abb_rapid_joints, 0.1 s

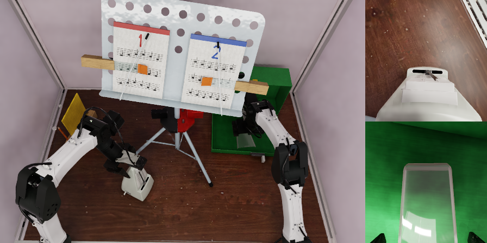R joints 13 139 121 -63 0 6, 497 -293 34, 16 2 -99, 11 -99 0, 84. L joints -26 105 92 -77 34 86, 267 168 159, -25 -50 -83, -92 38 5, 60. Camera -123 -12 1113, 53 0 -85, 1 -100 1
T_ROB_R: MoveAbsJ [12.7,138.5,121.3,-63.3,0.3,6.1], vmax, fine, tool0;
T_ROB_R: g_MoveTo 83.8;
T_ROB_L: MoveAbsJ [-26.0,105.1,92.5,-77.3,34.2,85.9], vmax, fine, tool0;
T_ROB_L: g_MoveTo 59.6;

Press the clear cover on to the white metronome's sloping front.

T_ROB_R: MoveAbsJ [12.9,139.2,120.7,-62.0,0.7,6.2], vmax, fine, tool0;
T_ROB_R: g_MoveTo 84.5;
T_ROB_L: MoveAbsJ [-27.4,106.6,93.2,-72.0,38.9,82.7], vmax, fine, tool0;
T_ROB_L: g_MoveTo 19.3;
